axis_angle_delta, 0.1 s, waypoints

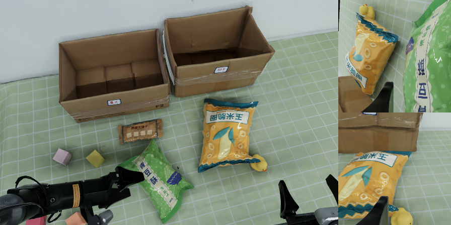R 173 -310 190, 94 -6 -35, -5 -100 3, 100. L 248 79 92, 8 -86 -51, -21 49 -85, 88. Camera 135 4 755, 41 -7 -91, -16 -99 0

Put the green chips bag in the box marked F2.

left position: 0.5 -2.4 -3.5; rotation: 0.20 -0.94 0.27 1.1; gripper: 8.8
